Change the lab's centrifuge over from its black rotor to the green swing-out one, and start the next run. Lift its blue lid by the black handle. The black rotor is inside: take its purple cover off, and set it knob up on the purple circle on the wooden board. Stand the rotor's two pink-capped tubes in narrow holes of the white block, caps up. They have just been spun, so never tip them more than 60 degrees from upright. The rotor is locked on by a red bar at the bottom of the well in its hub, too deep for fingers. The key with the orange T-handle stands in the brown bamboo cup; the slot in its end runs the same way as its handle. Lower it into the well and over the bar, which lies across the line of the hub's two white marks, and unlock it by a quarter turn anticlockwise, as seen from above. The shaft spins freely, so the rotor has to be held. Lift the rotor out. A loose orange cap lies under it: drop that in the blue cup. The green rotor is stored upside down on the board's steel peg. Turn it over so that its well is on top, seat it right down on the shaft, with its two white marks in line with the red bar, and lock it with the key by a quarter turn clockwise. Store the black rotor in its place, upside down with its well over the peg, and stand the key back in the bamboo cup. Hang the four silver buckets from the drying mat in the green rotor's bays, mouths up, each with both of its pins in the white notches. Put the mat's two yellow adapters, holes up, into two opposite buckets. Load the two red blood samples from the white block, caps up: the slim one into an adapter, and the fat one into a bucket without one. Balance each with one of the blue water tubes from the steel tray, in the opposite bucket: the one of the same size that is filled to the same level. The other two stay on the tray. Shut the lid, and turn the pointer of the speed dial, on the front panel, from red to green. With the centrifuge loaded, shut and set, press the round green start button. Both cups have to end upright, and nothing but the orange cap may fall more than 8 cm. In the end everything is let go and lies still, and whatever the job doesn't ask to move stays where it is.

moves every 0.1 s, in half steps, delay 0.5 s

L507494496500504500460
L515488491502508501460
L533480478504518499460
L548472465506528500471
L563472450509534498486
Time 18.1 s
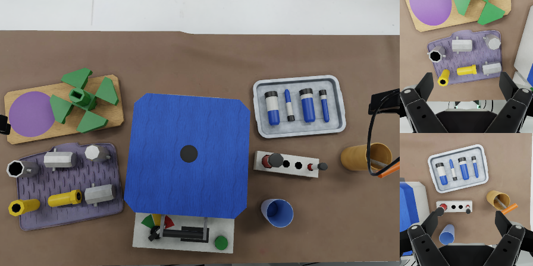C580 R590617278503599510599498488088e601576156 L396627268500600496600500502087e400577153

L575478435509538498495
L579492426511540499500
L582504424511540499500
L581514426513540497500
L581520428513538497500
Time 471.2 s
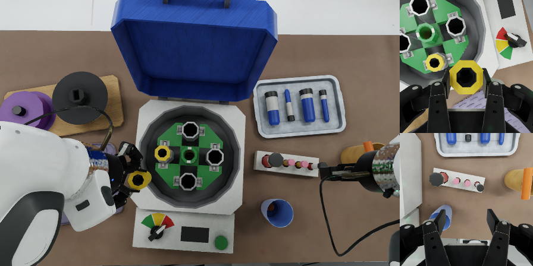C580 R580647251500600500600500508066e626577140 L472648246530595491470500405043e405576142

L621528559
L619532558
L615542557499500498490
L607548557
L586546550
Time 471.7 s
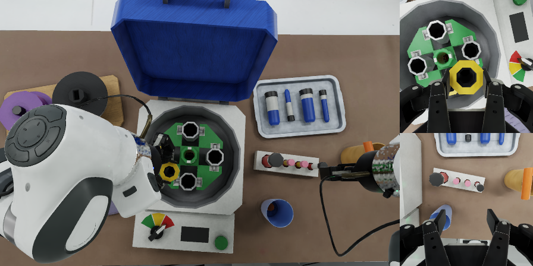C580 R580647251500600500600500508066e626577140 L489648251532594490471500404043e410578153

L575550547
L564552542
L558552538
L549544534500498500490
L544546530
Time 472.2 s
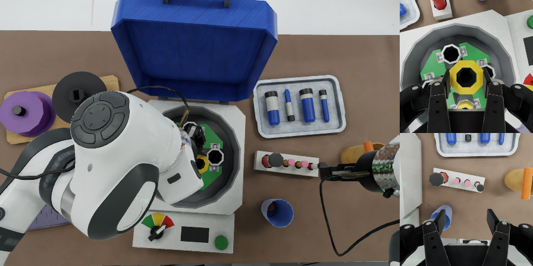C580 R580647251500600500600500508066e626577140 L503651255533594490471500404043e414581161

L538544529
L537546526
L535546526
L533548525
L531550523
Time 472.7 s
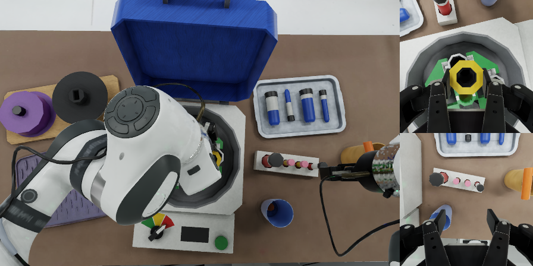C580 R580647251500600500600500508066e626577140 L509655258533594490472499404043e417583166

L529552522
L527546522
L526542519
L524538519
L525536517
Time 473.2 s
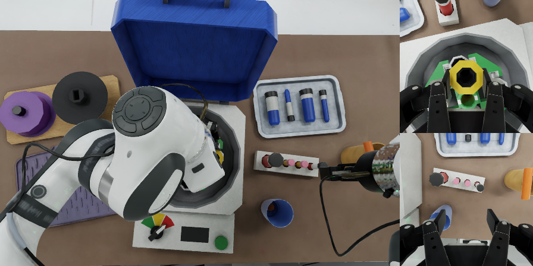C580 R580647251500600500600500508066e626577140 L510657258533594490472499404043e418584168

L525536517
L525536517
L521532514
L515524512
L508510510
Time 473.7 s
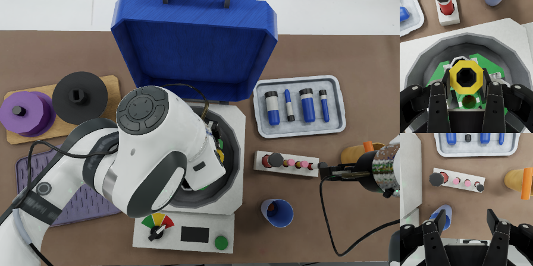C580 R580647251500600500600500508066e626577140 L510659259533594489473499404043e419585169

L502496509
L498490506
L496490501
L495494497
L494500492
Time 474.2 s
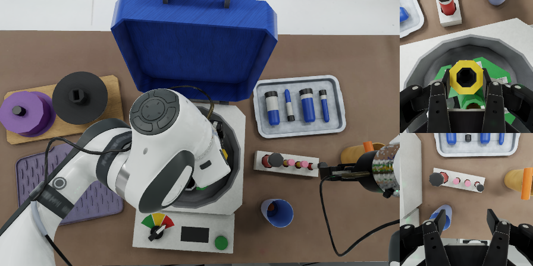C580 R580647251500600500600500508066e626577140 L514665260533594490472499404043e420586171

L494500492
L494500492
L496500493
L497498495
L497498495
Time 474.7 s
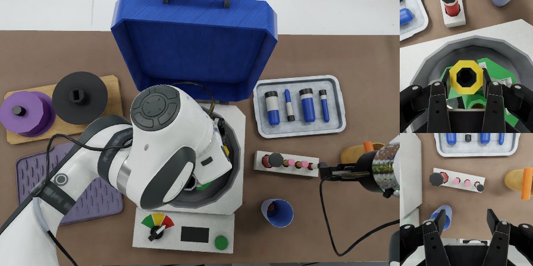C580 R580647251500600500600500508066e626577140 L514663262534594491472500404043e421587172

L497498497
L495498497
L491500496498500501490
L491500496
L493500496
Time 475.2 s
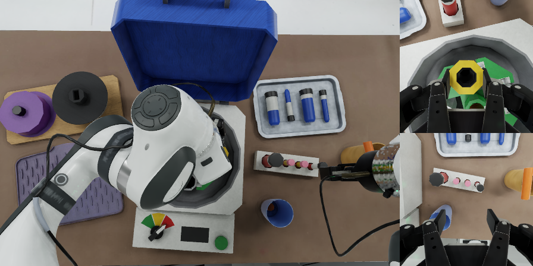C580 R580647251500600500600500508066e626577140 L514664261533594490472499404043e421587172

L496498499
hold
hold
hold
hold
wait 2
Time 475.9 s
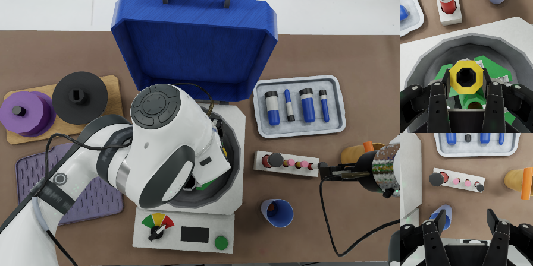C580 R580647251500600500600500508066e626577140 L513664261532594489472498404043e421587172

L499504498
L499510498
L499514498
L499518498
L498524499
L500524500
L501526502
L503528505
L503528505
L504532507
L504534507
L504532507
L506532508
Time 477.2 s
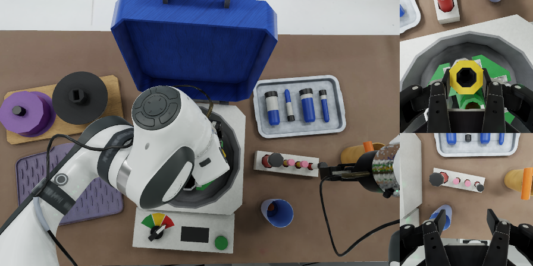C580 R580647251500600500600500508066e626577140 L512666260531594488472497404043e421587172

L506534508
L506534508
L506538508
L507544506
L505546505
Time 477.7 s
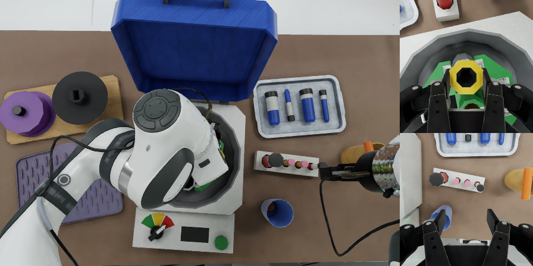C580 R580647251500600500600500508066e626577140 L512668260531594488473497404043e421587172

L505550503
L503554503
L503554503
L503556505
L505552505
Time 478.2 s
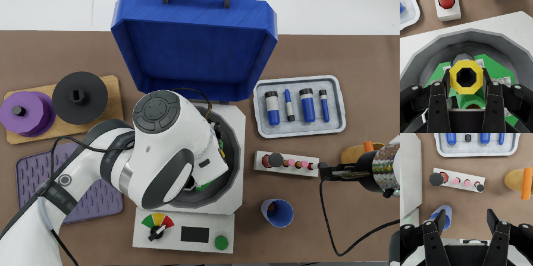C580 R580647251500600500600500508066e626577140 L512669260532594489473498404043e421587172

L504546507
L506542508501504496490
L506540508501504496490
L506536508501506496490
L508538508501506496490
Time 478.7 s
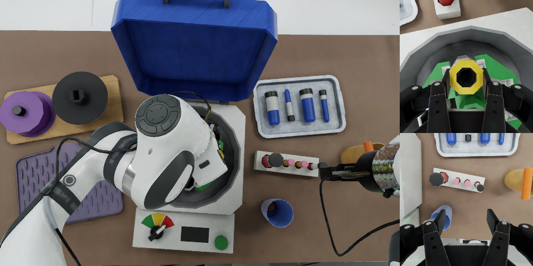C580 R580647251500600500600500508066e626577140 L512674260531594489474497404043e421587172

L508540508501504496490
L508538508502504494490
L508534508502504494490
L508528508502504494490
L508524508502504494490
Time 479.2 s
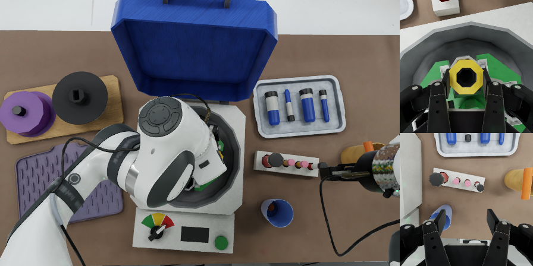C580 R580647251500600500600500508066e626577140 L512677260531594488473496404043e421588173

L508522508502504494490
L508522508502504494490
L506520508
L507512506
L505504503
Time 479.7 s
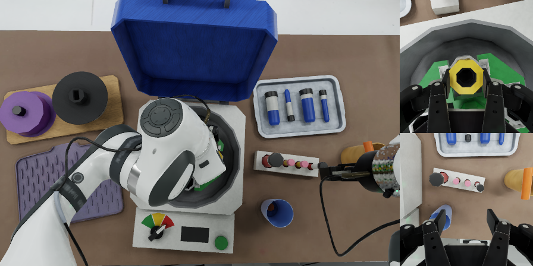C580 R580647251500600500600500508066e626577140 L512679260531594488474496404043e422588174

L504500499
L505500497
L505502495
L505502495
L505502497
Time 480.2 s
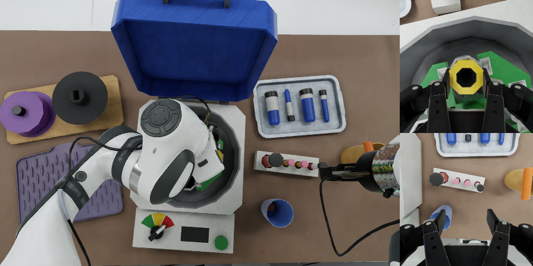C580 R580647251500600500600500508066e626577140 L512682261532594489472498404043e422589175

L505502497
L505502497
L502502499
L502500499
hold
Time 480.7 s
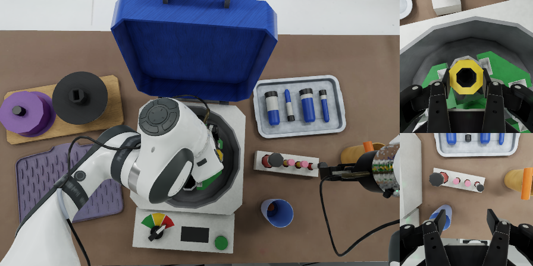C580 R580647251500600500600500508066e626577140 L512682261533594488472498404043e422589175

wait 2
L502500501500500500522
L502500501500500500522
L500500500500500500522
L499500502500500500516
L497496505
L497492505
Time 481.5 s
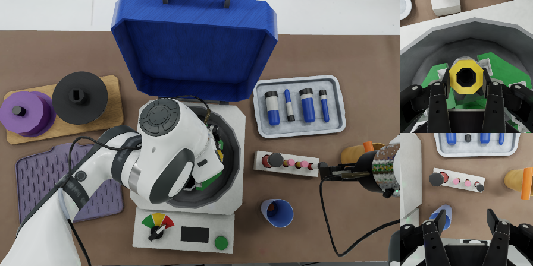C580 R580647251500600500600500508066e626577140 L512682261533594488472498404043e422589175

L495490505
L495492505
L495492503
L496494501
L497496497
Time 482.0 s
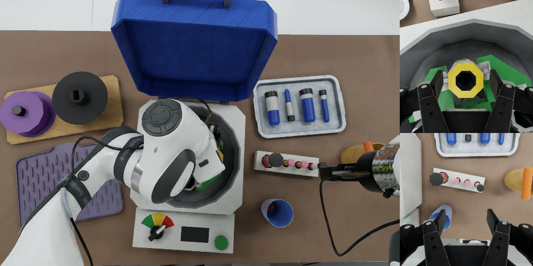C580 R580647251500600500600500508066e626577140 L513683260533594488472497404065e422589176

L497498497
R502494509 L495488497
R502490515498500501500 L492478498
R505486535496500501500 L480454497499496504500
R509484554 L469432494496490507500
R510494573492498500500 L449418489493480511500
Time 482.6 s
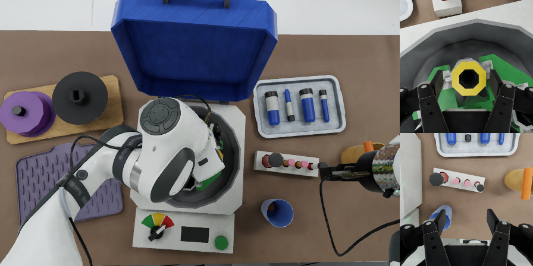C580 R580647251500600500600500508066e626577141 L513682261534593488472498404065e422589175

R509506585490498497500 L436412485493472513500
R504514580491498494500 L438430484495474513500
R502524585492498492500 L429442479494472515500
R499530589492496492500 L419454477493470517500
R501524577493496494500 L429472477496474515500
R500516564498498493500 L419476477495472517500
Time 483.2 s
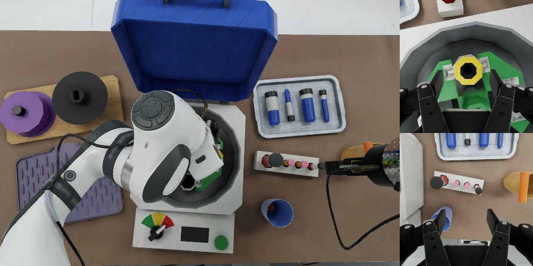C580 R583646257497600499600503508066e622576144 L508670262533594489479495402065e419587172

R498506547500498494500 L410476472495470519500
R495500536 L399472469494466521500
R495498528 L391468467494464521500
R495498526 L387468464497462520500
R498502524 L388470462497462520500
